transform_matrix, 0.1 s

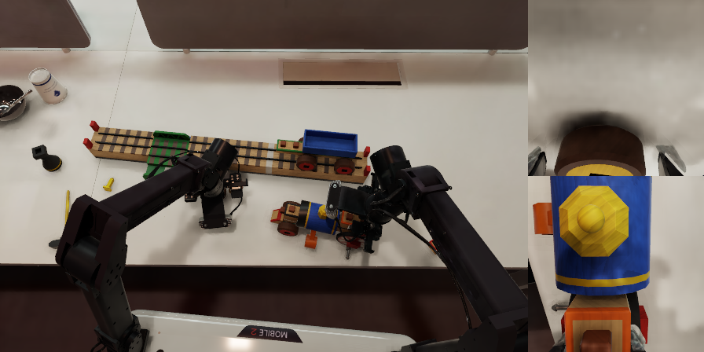R 290 -173 115, 5 27 -96, 99 -16 0, 31. L 377 165 19, 27 5 -96, -18 98 0, 71. Camera 15 5 878, 43 4 -90, 8 -100 0
right matrix: 0.150 0.988 0.048 0.290 0.949 -0.157 0.275 -0.173 0.279 0.004 -0.960 0.115; gripper: 0.031
left matrix: -0.948 -0.177 0.266 0.377 -0.170 0.984 0.046 0.165 -0.270 -0.002 -0.963 0.019; gripper: 0.071

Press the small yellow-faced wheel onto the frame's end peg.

right gripper: 0.000
left matrix: -0.949 -0.176 0.262 0.377 -0.171 0.984 0.040 0.165 -0.265 -0.006 -0.964 0.018; gripper: 0.072
